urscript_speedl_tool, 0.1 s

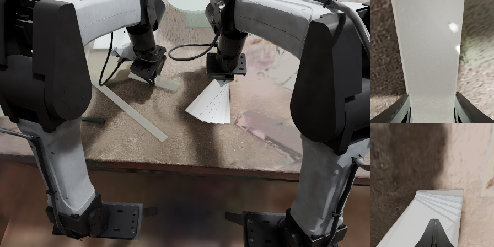R 96 491 341, 0 100 1, 100 0 -5, 0. L -111 500 369, 0 100 0, 37 -1 93, 38. Camera 525, -2 92 39, 100 3 0

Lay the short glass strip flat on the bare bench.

speedl(in_tool([0.000, 0.000, 0.000, 0.00, 0.00, 0.00]), a=5) # right
rq_move(255) # right
speedl(in_tool([-0.003, 0.005, 0.026, 0.00, 0.00, 0.00]), a=5) # left
rq_move(255) # left
